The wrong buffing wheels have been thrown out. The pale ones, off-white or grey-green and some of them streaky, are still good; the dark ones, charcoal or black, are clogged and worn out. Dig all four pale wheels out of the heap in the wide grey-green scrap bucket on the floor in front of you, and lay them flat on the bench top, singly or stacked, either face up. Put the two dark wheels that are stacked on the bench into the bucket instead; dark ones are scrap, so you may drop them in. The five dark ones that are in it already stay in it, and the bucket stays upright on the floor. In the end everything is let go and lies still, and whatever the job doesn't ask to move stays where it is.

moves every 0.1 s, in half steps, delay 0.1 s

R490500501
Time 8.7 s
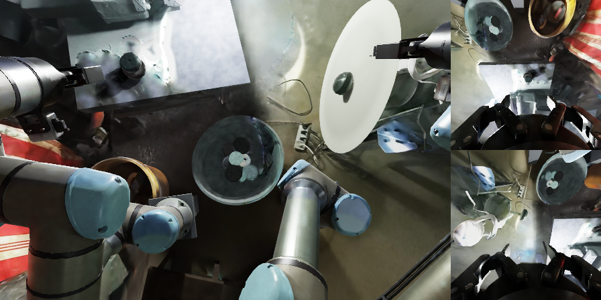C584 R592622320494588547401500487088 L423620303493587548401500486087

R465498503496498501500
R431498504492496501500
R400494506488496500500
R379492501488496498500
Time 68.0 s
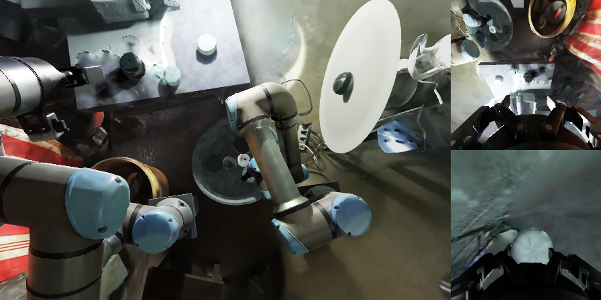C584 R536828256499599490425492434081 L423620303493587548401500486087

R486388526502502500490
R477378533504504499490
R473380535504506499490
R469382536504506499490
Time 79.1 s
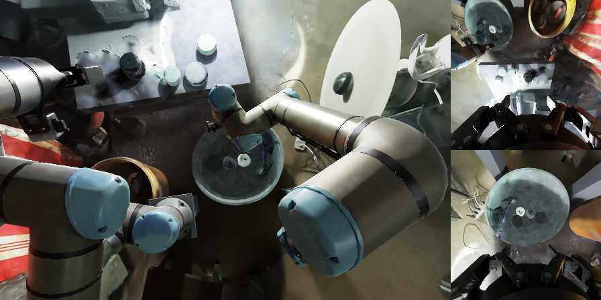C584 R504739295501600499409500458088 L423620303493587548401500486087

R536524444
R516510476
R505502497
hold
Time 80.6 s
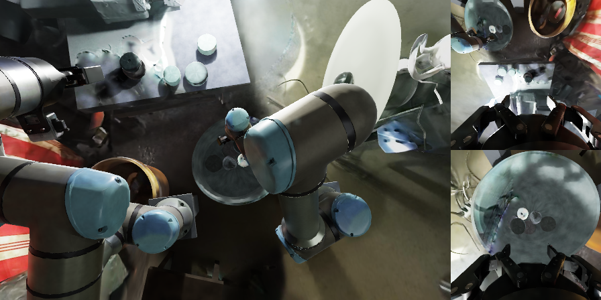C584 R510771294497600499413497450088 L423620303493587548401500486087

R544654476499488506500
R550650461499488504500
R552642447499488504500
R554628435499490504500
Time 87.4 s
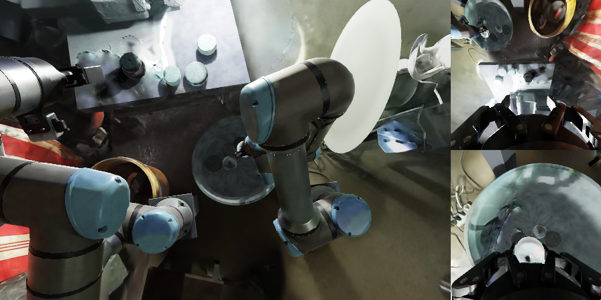C584 R523771281493600498414493450063 L423620303493587548401500486087

R479374531501516496490
R477374535503516496490
R477376535502516498490
R475374537501514496490
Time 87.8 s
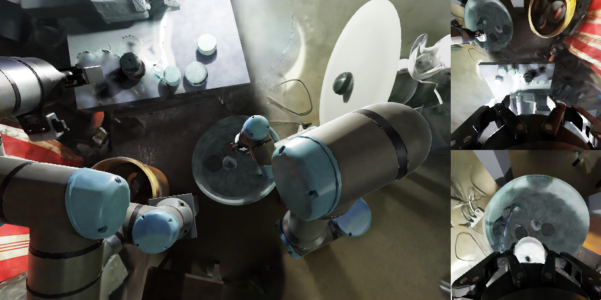C584 R520748287496600499409496459062 L423620303493587548401500486087

R477374535501516496490
R477374535501516496490
R477376533502516498490
R477376535500514498490
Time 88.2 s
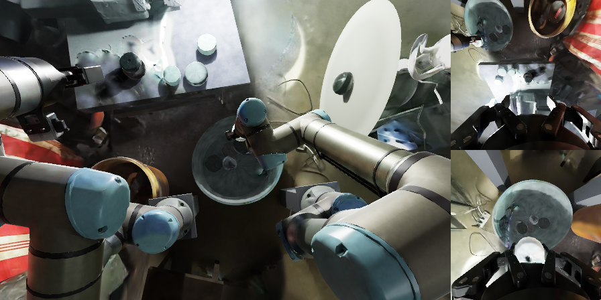C584 R516726293498600500405498468062 L423620303493587548401500486087

R477376535501516496490
R482394530501514496490
R483412524500512498490
R490452513
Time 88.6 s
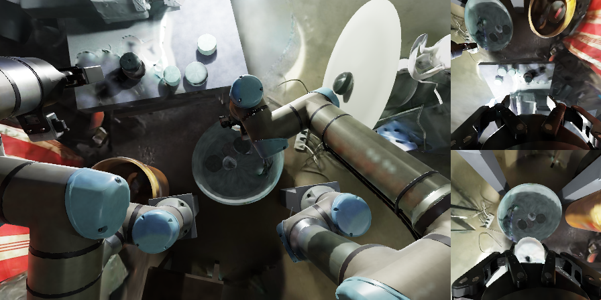C584 R513707298500600500403500477062 L423620303493587548401500486087

R493476507
R498498498
R498500500
R494500515
R482504556502496500490
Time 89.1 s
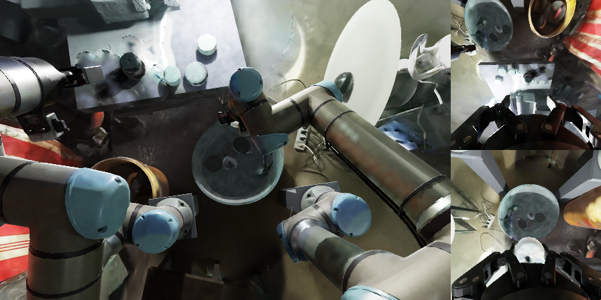C584 R512704300500600500402500478062 L423620303493587548401500486087

R466512612502494500490
R455528663502490500490
R453548691500490500490
R458566696500490500490
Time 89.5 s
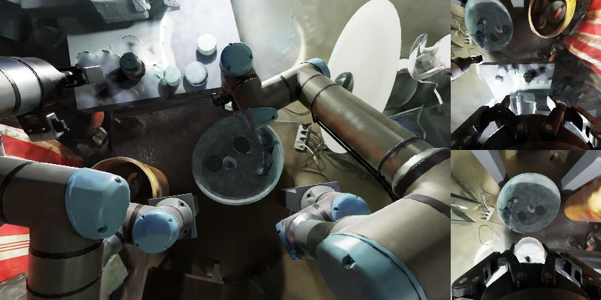C584 R504708324499600501404500473062 L423620303493587548401500486087

R468576681500490498490
R479572649500492498490
R488552597
R496526544
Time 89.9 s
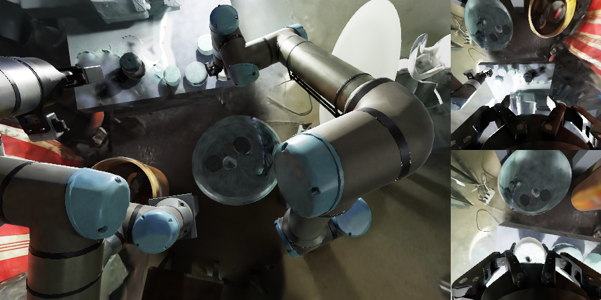C584 R500720352500600501405500468062 L423620303493587548401500486087

R501508510
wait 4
R500502502
R500504500
R500506500
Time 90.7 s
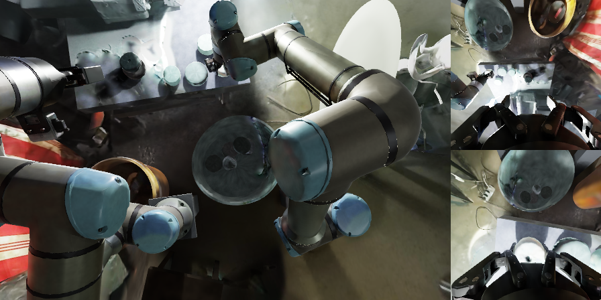C584 R500721354500600501405500468062 L423620303493587548401500486087

R500506500
R500508500
R500508500
R500508500
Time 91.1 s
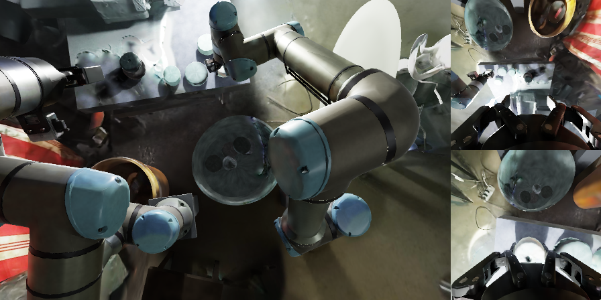C584 R500722354500600501405500468062 L423620303493587548401500486087

R500506500
R500506500
R500506500
R500508500
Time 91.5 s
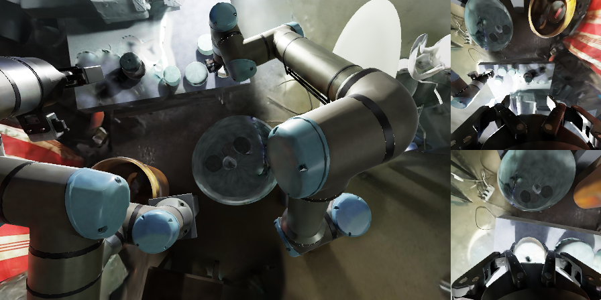C584 R500723354500600501405500468062 L423620303493587548401500486087

R500508498
R500508498
R500506498
R500506500
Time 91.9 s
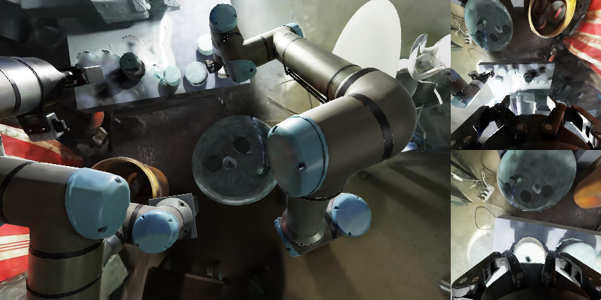C584 R500724354500600501405500468062 L423620303493587548401500486087

R500506500
R500508500
R500508500
R500500500
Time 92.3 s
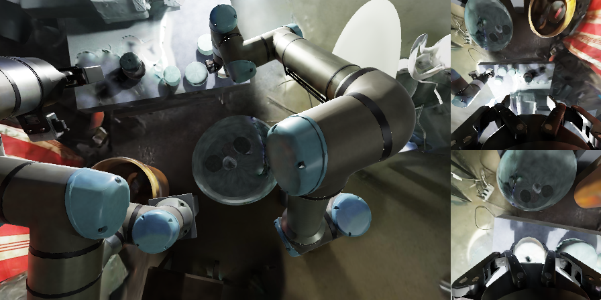C584 R499724354500600501405500468062 L423620303493587548401500486087

R500500500
R500498500
hold
R500498500500500500526
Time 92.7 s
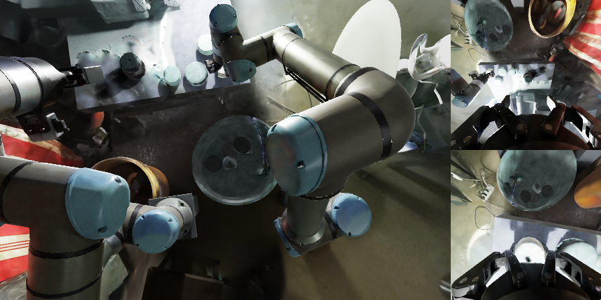C584 R499724354500600501405500468062 L423620303493587548401500486087

R500498500502500500526
R500498500502500500526
R500498500500500500522
R498466500500500500507
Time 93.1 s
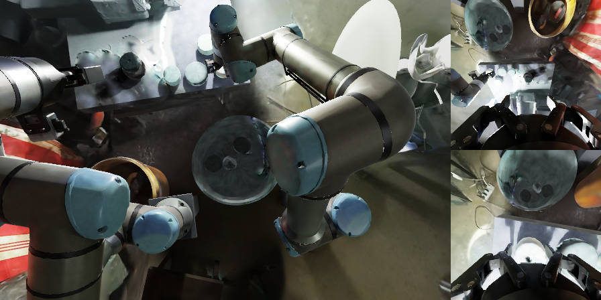C584 R500724354500600501405501468088 L423620303493587548401500486087

R498434500
R469408506
R438406511
R421420513
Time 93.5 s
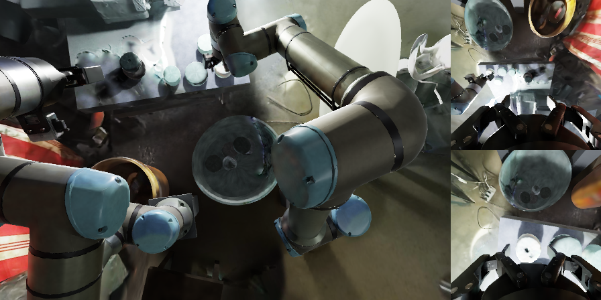C584 R495711355500600501405501468088 L423620303493587548401500486087

R432436509
R463470503
R484490502
R500504500
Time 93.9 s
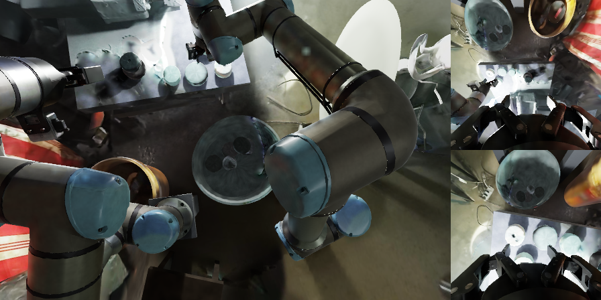C584 R487703356500600501405501468088 L423620303493587548401500486087

R500504500
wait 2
R492502503
R472500510500498500500
R443498520500496500500
R413496528498492500500
